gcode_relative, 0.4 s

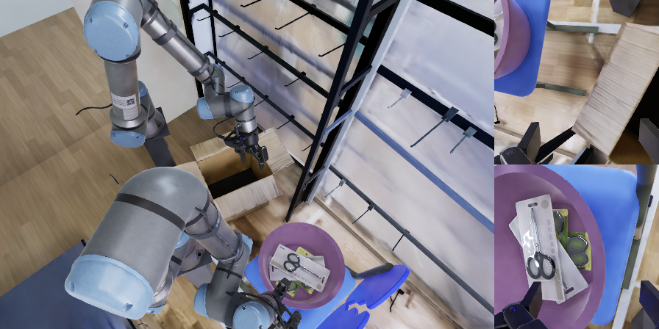R 241 -554 607, 39 10 -92, -78 -49 -38, 88. L 346 -80 641, -3 -42 -91, -50 79 -35, 87. Camera 108 -606 1639, 19 47 -86, 93 -38 0

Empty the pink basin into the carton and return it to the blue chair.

T2 G91 G1 X61.7 Y-103.6 Z-23.5 A-13.3 B-14.3 C-11.3 S87.4
